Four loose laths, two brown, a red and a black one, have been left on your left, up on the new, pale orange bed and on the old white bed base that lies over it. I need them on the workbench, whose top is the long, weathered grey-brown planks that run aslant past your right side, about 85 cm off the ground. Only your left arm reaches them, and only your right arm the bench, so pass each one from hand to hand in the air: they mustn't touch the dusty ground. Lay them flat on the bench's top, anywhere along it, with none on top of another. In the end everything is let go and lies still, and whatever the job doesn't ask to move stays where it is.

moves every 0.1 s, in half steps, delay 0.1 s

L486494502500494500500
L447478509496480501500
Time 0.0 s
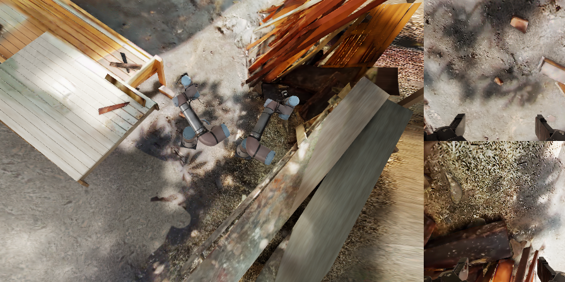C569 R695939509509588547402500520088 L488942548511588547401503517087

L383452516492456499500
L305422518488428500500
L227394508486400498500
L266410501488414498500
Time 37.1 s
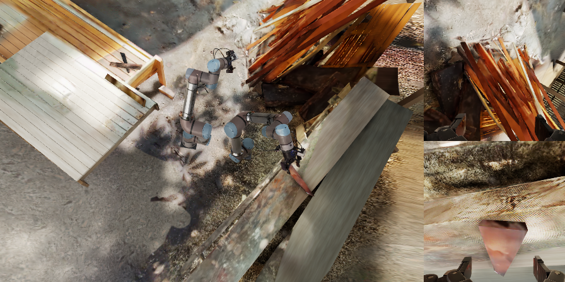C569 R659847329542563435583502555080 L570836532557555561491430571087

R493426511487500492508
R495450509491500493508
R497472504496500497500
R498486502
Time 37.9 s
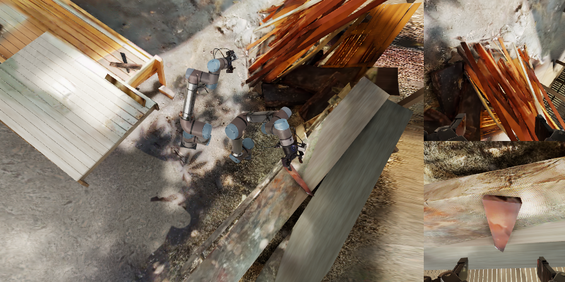C569 R658836330545556431583501555088 L570836532557555561491430571087

hold
R511502505500496500500
R538502513498484502500
R581504532497468506500
R633506557495448511500
R683508589492428515500
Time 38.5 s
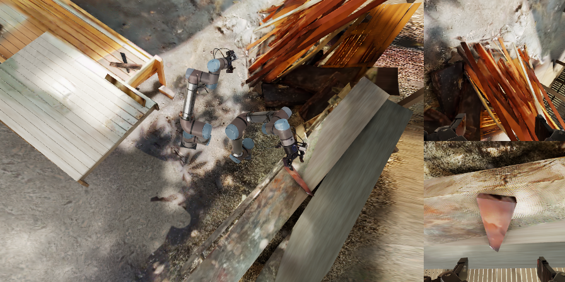C569 R662836332548557433580503560088 L570836532557555561491430571087

R725508629488408518500
R682506613490424515500
R701508649486410516500
R709508692484398514500
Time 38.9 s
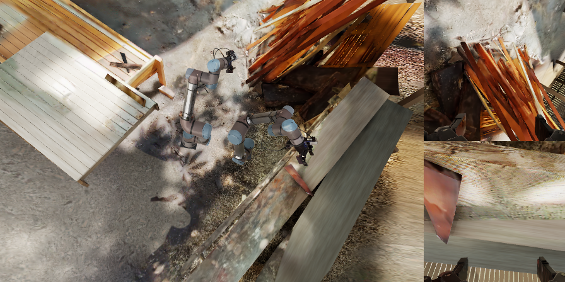C569 R685837343563558449557510582088 L570836532557555561491430571087

R667508661485416512500
R679508710481402513500
R626506661487428508500
R635506712483410508500
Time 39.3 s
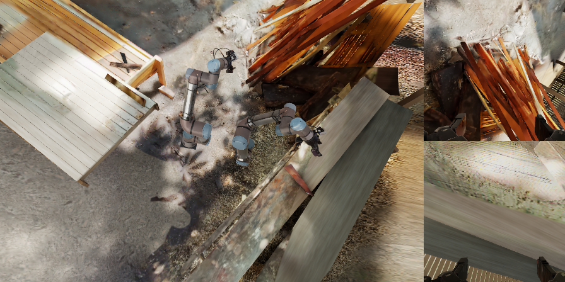C569 R707838364575560472522518596088 L570836532557555561491430571087

R636508762479396507500
R606506722482412504500
R598508765480400503500
R563506699486426502500
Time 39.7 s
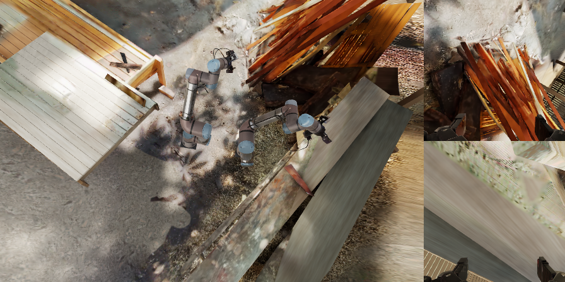C569 R723839390579561497484525595088 L570836532557555561491430571087

R552506737484414500500
R535506766482404498500
R523504719486422498500
R505504737483416496500
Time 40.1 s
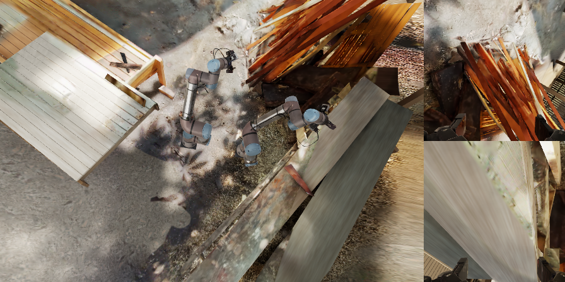C569 R731840418576562521452531582088 L570836532557555561491430571087

R489504734485418494500
R476504729485418492500
R469504706489426493500
R469502660491442493500
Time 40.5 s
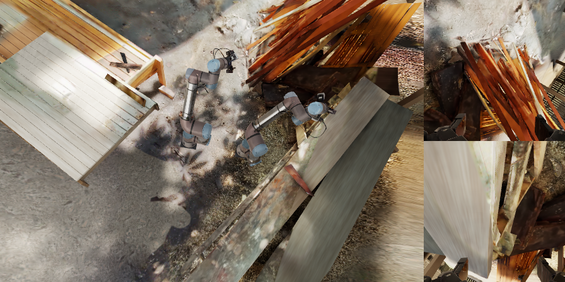C569 R731840446566562541428537559088 L570836532557555561491430571087

R476500606496462497500
R484500561497478496500
R492500531498488498500
R496500515
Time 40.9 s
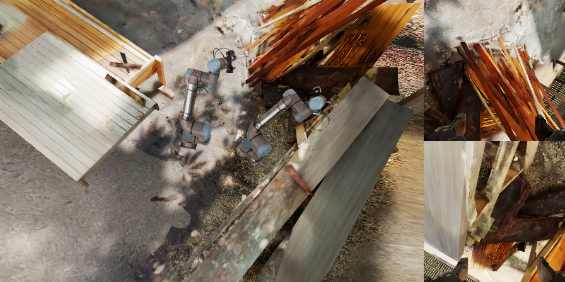C569 R728841461559563552419540543088 L570836532557555561491430571087

R499500508
R499500504
hold
hold
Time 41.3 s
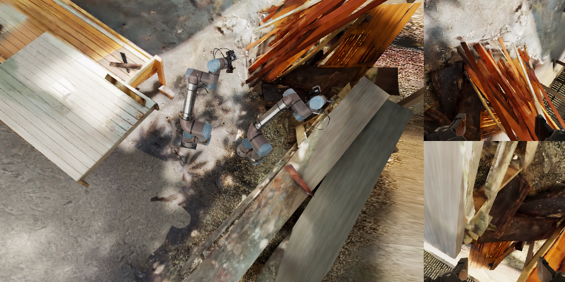C569 R727841462558563552418541541088 L570836532557555561491430571087

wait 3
L495502507500498500500
L485506520496494499500
L466514545492486499500
L441526572488476498500
L413538602481464494500
